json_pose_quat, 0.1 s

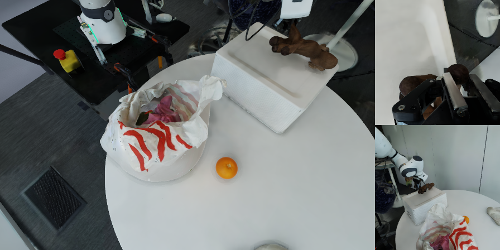R 616 351 231, 9 51 -86, 32 80 50, 24. Camera 723 -310 614, -30 34 -89, 75 66 0
{"arm": {"position": [0.616, 0.351, 0.231], "rotation": [0.002, -0.170, -0.949, -0.266], "gripper": 0.024}}

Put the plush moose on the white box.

{"arm": {"position": [0.616, 0.350, 0.232], "rotation": [0.002, -0.171, -0.949, -0.266], "gripper": 0.005}}
